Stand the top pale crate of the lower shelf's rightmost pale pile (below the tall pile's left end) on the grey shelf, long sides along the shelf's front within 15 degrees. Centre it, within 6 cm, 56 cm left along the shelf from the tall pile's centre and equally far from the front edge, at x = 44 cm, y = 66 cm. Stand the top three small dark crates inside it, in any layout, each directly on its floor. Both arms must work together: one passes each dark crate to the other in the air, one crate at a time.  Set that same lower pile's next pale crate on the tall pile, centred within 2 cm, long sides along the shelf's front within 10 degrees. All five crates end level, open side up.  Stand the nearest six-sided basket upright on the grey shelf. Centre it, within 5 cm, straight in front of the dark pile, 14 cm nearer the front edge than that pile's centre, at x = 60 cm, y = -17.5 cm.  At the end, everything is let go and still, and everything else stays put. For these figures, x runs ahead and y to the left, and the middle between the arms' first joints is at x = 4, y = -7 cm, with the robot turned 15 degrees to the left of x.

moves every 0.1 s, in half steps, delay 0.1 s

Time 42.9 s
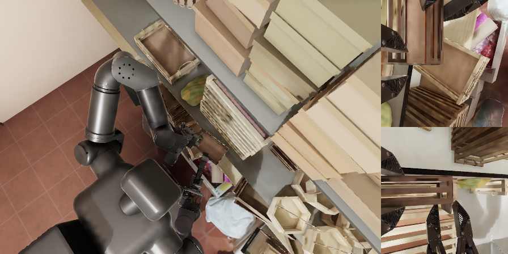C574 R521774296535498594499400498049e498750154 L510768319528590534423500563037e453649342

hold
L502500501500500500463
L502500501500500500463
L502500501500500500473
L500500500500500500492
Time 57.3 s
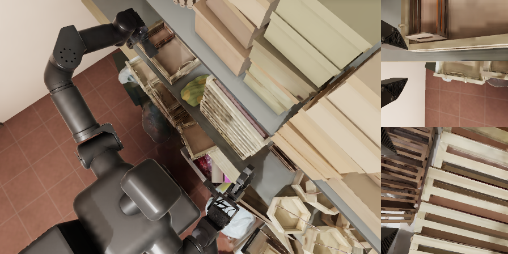C574 R572735277565492575472405514103e517739147 L431749435473590534422500437046e399658351

R554470501503518502500e510530537
R572452504506524505500e518540556
R582438504511528508500e526544572
R581426506514528511500e532544587
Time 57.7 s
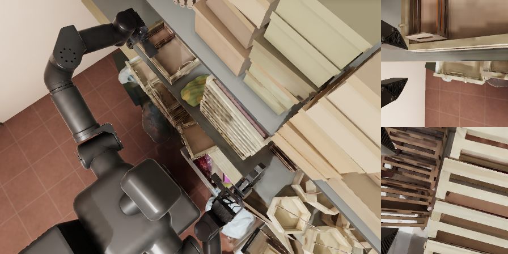C574 R583730277576494565479404516103e520744155 L431749435473590534422500437046e399658351

R571422509518526513500e537536593
R559418512521522516500e541528599
R542424517521516516500e541518596
R530430517518512513500e536508585
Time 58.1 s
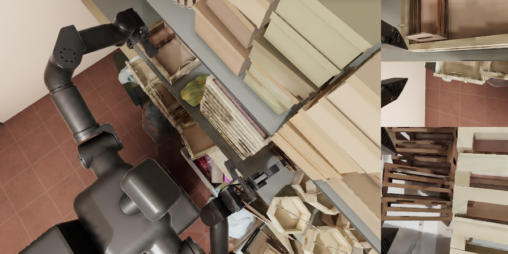C574 R597717278586498550493401508103e526751172 L431749435473590534422500437046e399658351

R518444516514506511500e529502567
R509462512510502507500e519500542
R504484505e508498519
R503494500
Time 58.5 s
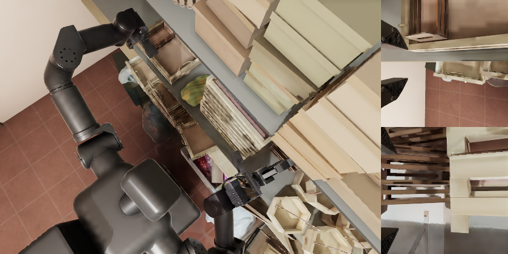C574 R600708281588500547500400500103e531752184 L431749435473590534422500437046e399658351

hold
hold
hold
R511500506500500500460
R520500510500500500460
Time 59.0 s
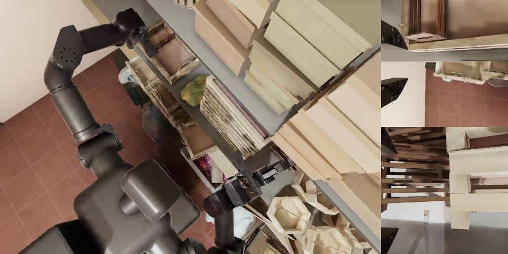C574 R600707281588500547500400500101e531752185 L431749435473590534422500437046e399658351

R522498511501502498460
R519498512501502498476
R516500512500500500492
R514500511
